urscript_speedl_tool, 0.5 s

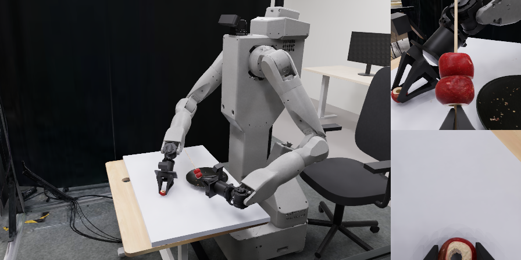R -147 760 1265, -12 60 -79, -99 -1 14, 28. L 31 681 1233, -71 1 71, 71 1 71, 1. Camera 780, 0 34 94, 100 0 0

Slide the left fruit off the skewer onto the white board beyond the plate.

speedl(in_tool([0.001, -0.001, 0.000, 0.00, -0.01, 0.00]), a=5) # right
rq_move(140) # right
speedl(in_tool([0.000, 0.000, 0.000, 0.00, 0.00, 0.00]), a=5) # left
rq_move(255) # left
